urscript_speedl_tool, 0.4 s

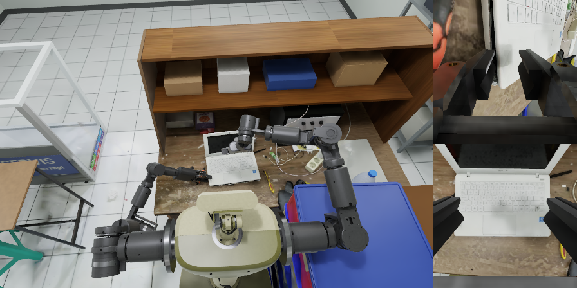R 78 1088 685, -5 91 42, 99 -1 13, 75. L -76 1302 638, 78 61 12, 61 -79 6, 25. Camera 1349, -2 83 56, 100 2 0

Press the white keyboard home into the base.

speedl(in_tool([0.000, 0.000, 0.000, 0.00, 0.00, 0.00]), a=5) # right
rq_move(0) # right
speedl(in_tool([0.001, -0.011, -0.023, 0.00, 0.00, 0.00]), a=5) # left
rq_move(168) # left
